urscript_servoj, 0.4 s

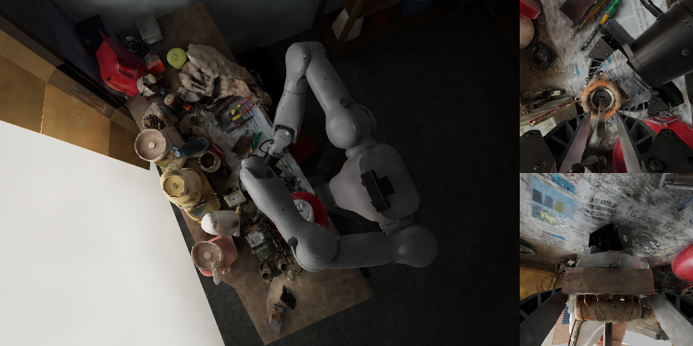R joints -60 -5 -1 -120 -124 12 14, 314 -198 80, 67 47 -57, -58 82 0, 75. L joints 169 108 -154 -68 -67 58 -42, 323 -191 171, -2 -2 -100, -98 19 1, 26. Camera 361 -79 1352, -5 -11 -99, -92 39 0
servoj([-1.0446, -0.0912, -0.0202, -2.1027, -2.1651, 0.2116, 0.2483]) # right
rq_move(25) # right
servoj([2.9498, 1.8871, -2.6898, -1.1866, -1.1697, 1.0206, -0.7278]) # left
rq_move(174) # left

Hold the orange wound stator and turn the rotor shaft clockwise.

rq_move(150) # right
servoj([2.8761, 1.9233, -2.6047, -1.1849, -1.4531, 1.0247, -0.5637]) # left
rq_move(255) # left
